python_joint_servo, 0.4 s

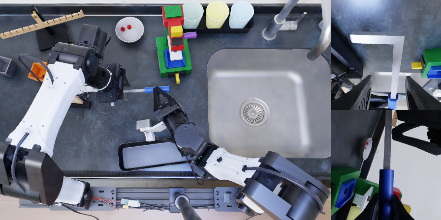R joints 53 89 22 60 26 -103, 297 22 147, 89 45 -13, -1 29 96, 16. L joints -12 95 80 -69 25 -100, 299 114 139, -2 -44 -90, 100 -4 -1, 40. Camera 60 0 885, 24 0 -97, 1 -100 0
right.servo_j([0.925, 1.547, 0.386, 1.053, 0.458, -1.797])
right.gripper.move(0.016)
left.servo_j([-0.202, 1.661, 1.389, -1.199, 0.444, -1.740])
left.gripper.move(0.040)

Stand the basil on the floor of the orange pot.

right.servo_j([0.913, 1.568, 0.473, 0.807, 0.380, -1.618])
right.gripper.move(0.000)
left.servo_j([-0.133, 1.643, 1.622, -1.460, 0.356, -1.492])
